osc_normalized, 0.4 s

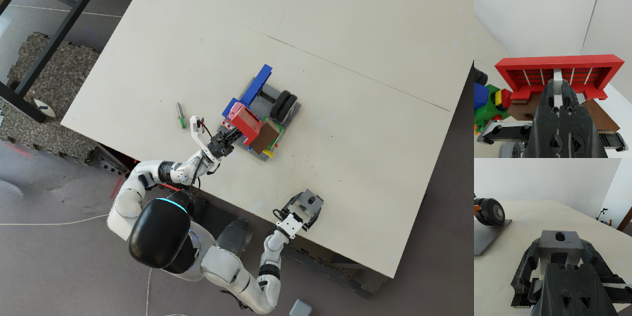R 278 -303 72, 95 -31 0, -31 -95 1, 68. L 349 -47 311, 80 -47 38, -47 -9 88, 12. Camera 27 -169 1398, 21 9 -97, 41 -91 0

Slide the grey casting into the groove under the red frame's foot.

[0.000, 0.065, 0.239, -0.111, -0.063, 0.095, 0.34, 0.002, 0.001, -0.002, 0.000, 0.000, 0.000, 1.00]
